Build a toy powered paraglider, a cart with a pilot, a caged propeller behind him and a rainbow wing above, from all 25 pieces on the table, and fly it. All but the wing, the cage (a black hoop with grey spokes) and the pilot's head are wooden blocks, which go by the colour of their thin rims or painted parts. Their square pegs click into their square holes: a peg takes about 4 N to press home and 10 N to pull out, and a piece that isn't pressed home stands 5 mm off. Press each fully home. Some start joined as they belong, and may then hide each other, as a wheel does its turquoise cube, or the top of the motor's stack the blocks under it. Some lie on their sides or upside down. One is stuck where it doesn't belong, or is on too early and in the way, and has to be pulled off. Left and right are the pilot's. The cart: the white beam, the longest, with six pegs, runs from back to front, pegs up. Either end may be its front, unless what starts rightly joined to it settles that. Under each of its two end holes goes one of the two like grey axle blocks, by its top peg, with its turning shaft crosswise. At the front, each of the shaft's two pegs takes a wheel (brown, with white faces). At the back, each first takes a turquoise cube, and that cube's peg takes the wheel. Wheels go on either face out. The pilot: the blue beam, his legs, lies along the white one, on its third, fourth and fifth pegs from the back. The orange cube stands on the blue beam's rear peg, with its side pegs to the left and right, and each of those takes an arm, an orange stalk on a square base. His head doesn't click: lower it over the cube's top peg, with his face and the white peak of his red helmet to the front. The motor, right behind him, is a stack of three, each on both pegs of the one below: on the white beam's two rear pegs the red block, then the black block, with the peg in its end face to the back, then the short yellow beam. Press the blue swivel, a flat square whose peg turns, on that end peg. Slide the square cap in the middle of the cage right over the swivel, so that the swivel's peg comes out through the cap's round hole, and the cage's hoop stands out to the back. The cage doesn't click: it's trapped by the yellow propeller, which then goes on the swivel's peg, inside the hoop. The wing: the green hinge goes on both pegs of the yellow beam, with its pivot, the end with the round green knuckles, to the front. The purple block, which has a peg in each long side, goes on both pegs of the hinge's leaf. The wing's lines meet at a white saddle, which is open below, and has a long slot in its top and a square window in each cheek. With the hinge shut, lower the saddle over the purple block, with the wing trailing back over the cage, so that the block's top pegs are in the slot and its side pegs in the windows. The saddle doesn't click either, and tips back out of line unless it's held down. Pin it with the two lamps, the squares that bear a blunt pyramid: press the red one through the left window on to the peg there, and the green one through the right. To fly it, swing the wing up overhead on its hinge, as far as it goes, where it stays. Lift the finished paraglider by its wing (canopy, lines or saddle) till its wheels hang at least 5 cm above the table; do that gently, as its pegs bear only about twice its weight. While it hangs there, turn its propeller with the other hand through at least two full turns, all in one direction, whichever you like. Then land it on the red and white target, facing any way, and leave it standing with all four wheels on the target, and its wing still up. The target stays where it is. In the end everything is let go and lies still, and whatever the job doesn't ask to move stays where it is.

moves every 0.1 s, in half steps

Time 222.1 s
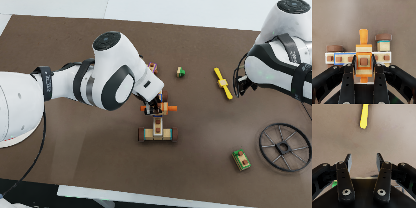C560 R581683365500600499592501539049e611579256 L505688352534594501499502400031e412579269

L494496501
L494496501
L496496500
L496496498
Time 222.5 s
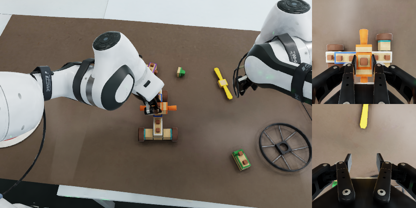C560 R581683365500600499592501539049e611579256 L504688352534594501500501400031e412579269

L498496498
L498496496
L498496496
L498496496
L498498498
